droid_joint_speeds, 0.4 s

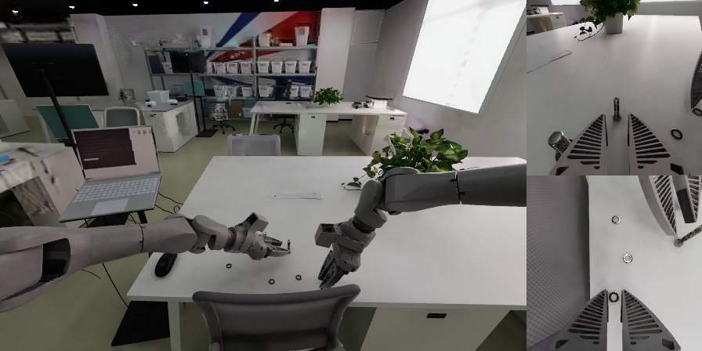R joints 47 -56 -119 -106 44 -37 40, 488 -160 30, 3 29 -96, 100 -10 1, 22. L joints -13 47 92 -90 -62 13 -13, 616 -39 40, 41 -71 -58, -87 -50 0, 36. Base. Camera 43 25 630, 89 0 -45, 0 -100 0

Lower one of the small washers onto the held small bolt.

[-0.01, 0.01, 0.00, 0.01, -0.01, 0.01, 0.00, 0.82, 0.01, 0.00, 0.00, 0.00, 0.00, -0.02, 0.00, 0.70, 0.000, 0.000, 0.000]
